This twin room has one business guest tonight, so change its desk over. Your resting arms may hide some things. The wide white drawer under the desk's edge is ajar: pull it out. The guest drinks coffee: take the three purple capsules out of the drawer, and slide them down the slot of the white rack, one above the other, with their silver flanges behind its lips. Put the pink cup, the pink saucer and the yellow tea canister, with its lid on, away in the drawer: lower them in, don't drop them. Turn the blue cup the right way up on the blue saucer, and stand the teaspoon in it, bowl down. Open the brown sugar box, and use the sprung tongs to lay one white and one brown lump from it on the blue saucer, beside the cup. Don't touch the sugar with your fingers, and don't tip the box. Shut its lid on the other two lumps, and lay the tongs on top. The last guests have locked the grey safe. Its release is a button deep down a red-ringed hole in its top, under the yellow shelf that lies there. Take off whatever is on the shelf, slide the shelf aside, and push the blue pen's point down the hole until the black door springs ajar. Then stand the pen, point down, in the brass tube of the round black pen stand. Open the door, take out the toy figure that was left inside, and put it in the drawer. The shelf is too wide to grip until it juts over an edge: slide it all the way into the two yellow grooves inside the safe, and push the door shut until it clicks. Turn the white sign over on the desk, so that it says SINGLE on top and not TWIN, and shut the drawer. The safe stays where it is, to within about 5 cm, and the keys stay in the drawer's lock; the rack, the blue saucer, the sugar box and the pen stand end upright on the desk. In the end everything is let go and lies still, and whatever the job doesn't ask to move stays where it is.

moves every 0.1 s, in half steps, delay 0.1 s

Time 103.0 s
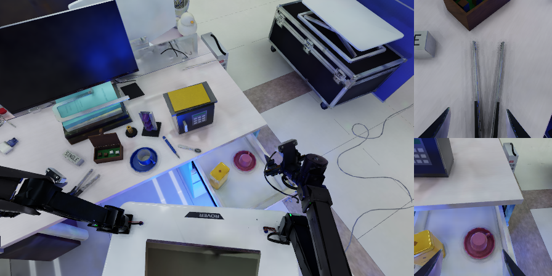C560 R565683339466550580592500539055 L373708309535574557585501447053

L516494499503504495500
L513494500502502492500
L513494500502500492500
L516494499502500492500
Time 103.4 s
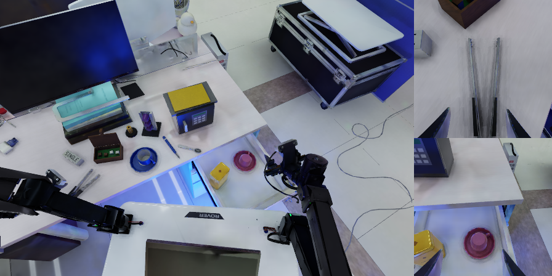C560 R565683339466550580592500539055 L373708308536574557583502445053

L513496500
L506496501
L504498502
L501498503
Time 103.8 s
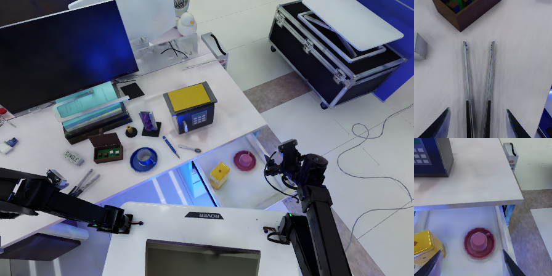C560 R565683339466550580592500539055 L374707308539573557583499444053

hold
hold
hold
L510510516
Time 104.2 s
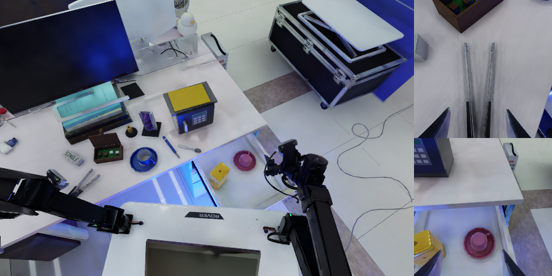C560 R565683339466550580592500539055 L375707308539572557583499445053

L518520530499498502500
L515532533
L507538526
L502534517
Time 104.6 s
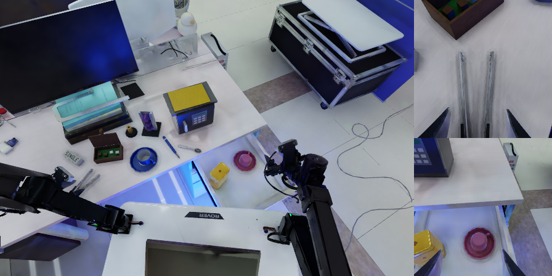C560 R565683339466550580592500539055 L378711313539572557583500444053

L501526512
L498514508500498500470
L497506505500498500470
L496504503500498500483
